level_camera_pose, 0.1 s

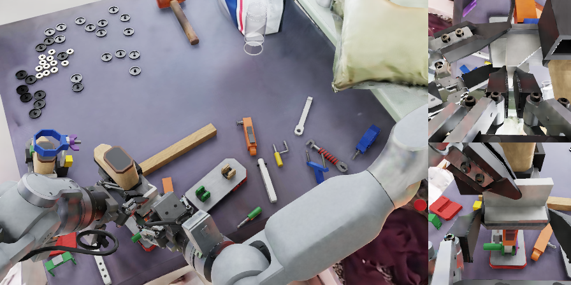R -132 832 388, -59 49 64, 73 0 68, 66. L -140 805 392, 45 76 46, -70 -3 72, 9. Camera 1030, 0 84 55, 100 0 0
R467708347441549564573500568066 L465701348545576546430497572009

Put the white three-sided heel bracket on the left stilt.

R467708347441549564573500568052 L465701348545577546430498572023
